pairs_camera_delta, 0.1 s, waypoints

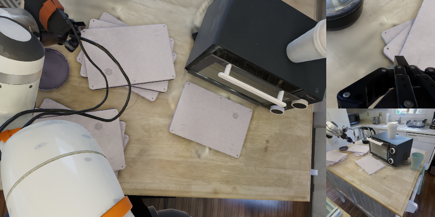R -223 -222 655, 39 -35 85, 57 82 7, 2. Camera 735, 26 -8 -96

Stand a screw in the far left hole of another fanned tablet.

position x=+22 y=-31 z=+2 rotation rx=+8.4 ry=+11.8 rz=+3.8 grip=-2
